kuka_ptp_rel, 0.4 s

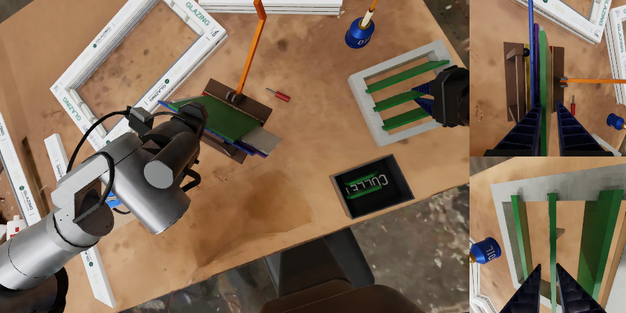R joints 34 -108 6 -119 -25 15 82, 314 -446 51, 50 -6 -86, -86 6 -51, 24. L joints -86 53 -67 -112 62 76 -34, 453 47 184, 50 -13 -86, 54 -73 42, 22. Camera 258 -78 692, 16 17 -97, -39 -89 -22

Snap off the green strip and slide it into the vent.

R: PTP_REL {A1 -25.48, A2 -9.19, A3 29.83, A4 -5.00, A5 27.93, A6 -2.73, A7 30.88}
R: GRIP(24.5)
L: GRIP(22.5)
